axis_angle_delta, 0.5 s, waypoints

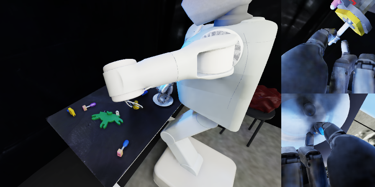R 235 37 19, -19 18 -97, -67 -75 0, 11, tips -43 -84 197, -42 -103 197, -26 -75 100, -5 -78 93, 13 -85 83. L 481 50 193, 23 -84 -49, 97 25 2, 19, tips -42 81 194, -41 108 194, -25 77 99, -4 79 94, 15 84 84. Camera -80 660 622, 51 -60 -62, -77 -64 0

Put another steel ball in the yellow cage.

right position: 5.6 -1.2 7.0; rotation: 0.71 0.43 -0.55 10.8; gripper: 0.0; middle: 0.0 0.0 0.0; little: 0.0 0.0 0.0
left position: 0.0 0.1 0.0; rotation: 0.66 0.71 -0.26 0.1; gripper: 2.1; thumb: 0.0 0.0 0.0; index: 0.0 0.0 0.0
